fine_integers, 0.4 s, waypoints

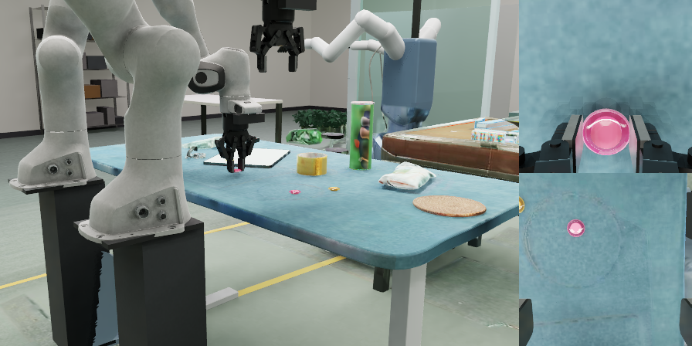R 331 -253 307, 0 1 -100, -100 3 0, 85. L 396 -2 29, 1 0 -100, -100 3 -1, 27. Camera -483 -1158 326, 63 75 -22, 77 -64 0
33077,-25313,30708,-21827,22468,69,8498,39585,-155,2879,-21875,22456,-67,2714

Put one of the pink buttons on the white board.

33077,-25313,30708,-21827,22468,69,8500,43416,3482,5518,-21875,22502,1,18
